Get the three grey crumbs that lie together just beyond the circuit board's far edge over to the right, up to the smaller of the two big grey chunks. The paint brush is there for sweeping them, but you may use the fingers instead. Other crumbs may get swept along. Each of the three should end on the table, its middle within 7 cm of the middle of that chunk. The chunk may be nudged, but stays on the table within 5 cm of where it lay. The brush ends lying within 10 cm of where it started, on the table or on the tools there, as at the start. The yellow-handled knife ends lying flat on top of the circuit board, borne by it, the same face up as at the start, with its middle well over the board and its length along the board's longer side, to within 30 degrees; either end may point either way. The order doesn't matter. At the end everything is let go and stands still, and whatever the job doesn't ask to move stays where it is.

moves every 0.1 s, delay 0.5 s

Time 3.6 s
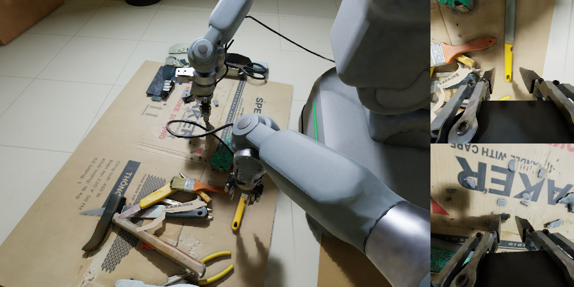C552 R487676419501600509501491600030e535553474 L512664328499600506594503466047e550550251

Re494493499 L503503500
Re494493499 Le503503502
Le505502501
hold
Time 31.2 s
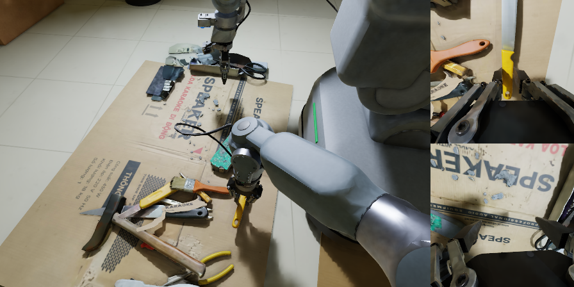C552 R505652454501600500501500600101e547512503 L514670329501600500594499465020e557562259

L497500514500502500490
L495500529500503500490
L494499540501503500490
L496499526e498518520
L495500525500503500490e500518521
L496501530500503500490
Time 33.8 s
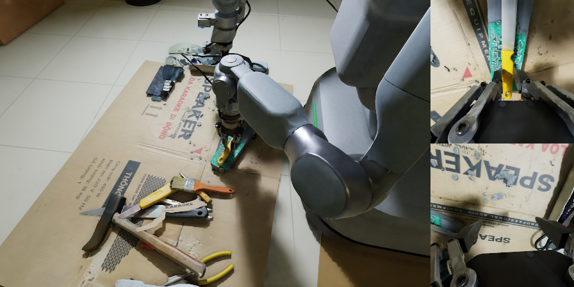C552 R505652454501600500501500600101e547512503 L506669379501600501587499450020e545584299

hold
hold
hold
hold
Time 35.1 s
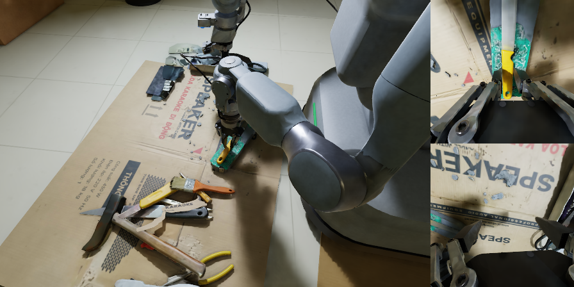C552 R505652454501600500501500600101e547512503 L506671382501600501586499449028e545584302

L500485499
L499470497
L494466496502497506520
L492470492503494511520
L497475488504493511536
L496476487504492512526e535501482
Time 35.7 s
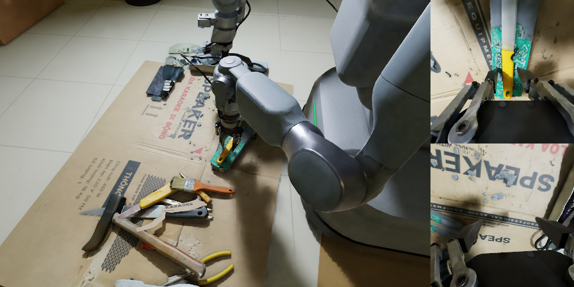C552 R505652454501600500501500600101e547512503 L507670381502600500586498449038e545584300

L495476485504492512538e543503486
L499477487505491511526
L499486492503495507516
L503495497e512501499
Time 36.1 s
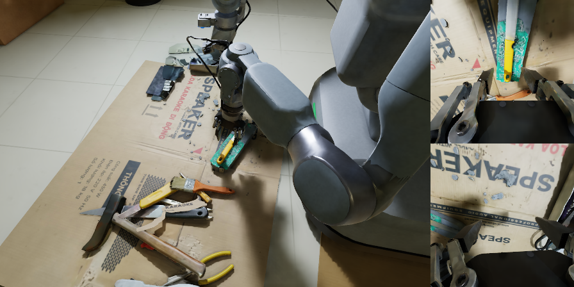C552 R505652454501600500501500600101e547512503 L503659378492600502589508454059e547583295

Le506501502
hold
hold
hold
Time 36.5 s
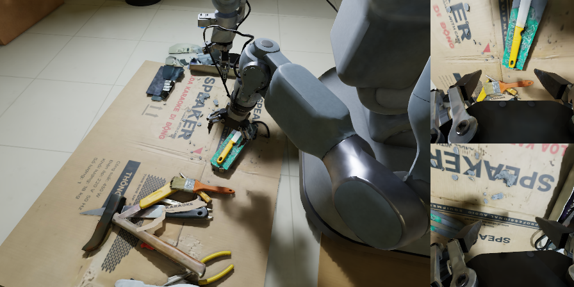C552 R505652454501600500501500600101e547512503 L500650373475597506590526465099e559583289

hold
hold
hold
hold
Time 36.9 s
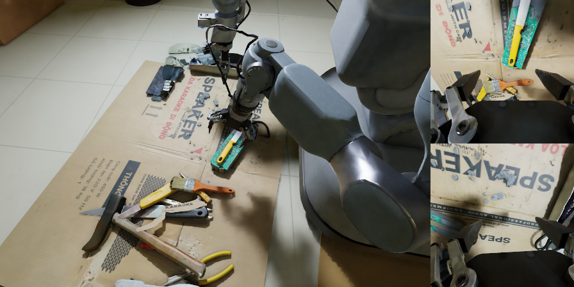C552 R505652454501600500501500600101e547512503 L501650372474596506590527465101e562583288

hold
hold
hold
hold
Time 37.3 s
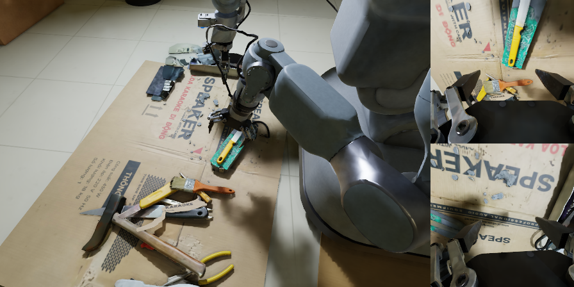C552 R505652454501600500501500600101e547512503 L501649372474596506590527465101e562583289

hold
hold
hold
hold
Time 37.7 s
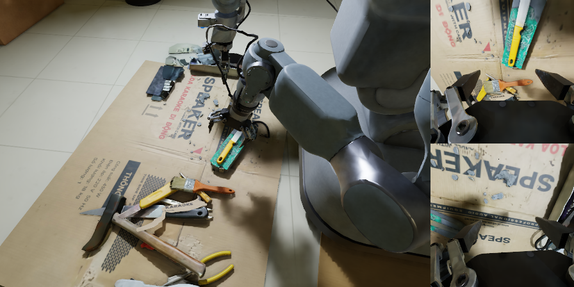C552 R505652454501600500501500600101e547512503 L501649372474596506590527465101e562583289

done
